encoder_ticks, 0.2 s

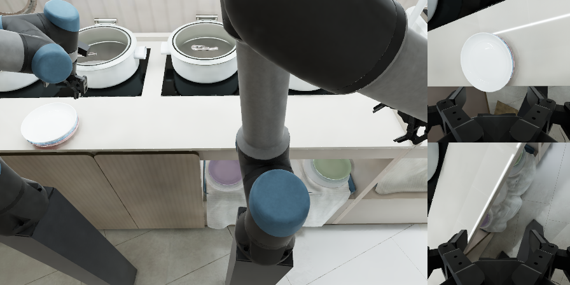R joints -259 -98 126 -109 -72 -27, 275 -632 767, 28 21 -94, -75 -56 -35, 85. L joints -218 -98 135 -111 -70 -37, 360 328 719, 1 43 -90, -6 -90 -43, 85. Camera -243 -224 1323, 59 6 -80, 10 -99 0
-895,933,3477,811,1230,1740,85,-430,934,3588,781,1255,1627,85

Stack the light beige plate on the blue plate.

done
